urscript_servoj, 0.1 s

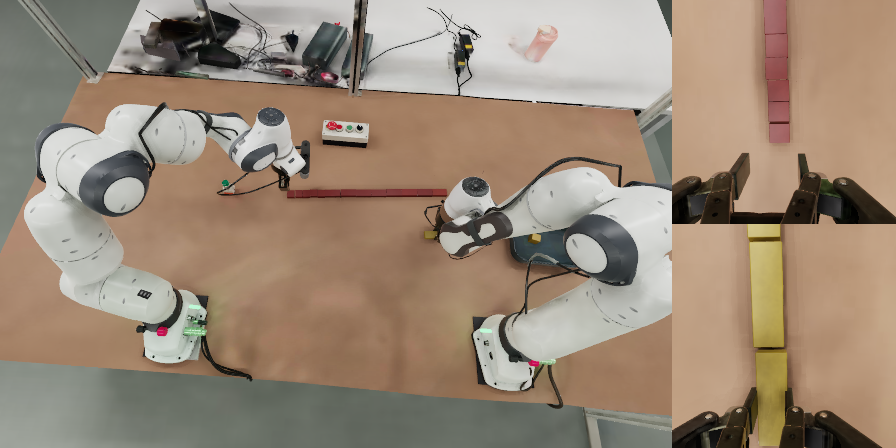R joints 22 9 7 -157 -2 166 117, 338 -330 21, -1 0 -100, -100 -8 1, 28. L joints -12 18 -23 -127 14 142 41, 460 217 96, 0 0 -100, -100 -9 0, 48. Camera -141 14 1178, 39 1 -92, 8 -100 2
servoj([0.3924, 0.1498, 0.1144, -2.7483, -0.0328, 2.8978, 2.0434]) # right
rq_move(175) # right
servoj([-0.2152, 0.3118, -0.3970, -2.2180, 0.2451, 2.4803, 0.7157]) # left
rq_move(117) # left

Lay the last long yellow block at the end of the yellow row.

servoj([0.3774, 0.1539, 0.1217, -2.7524, -0.0231, 2.9152, 2.0172]) # right
rq_move(255) # right
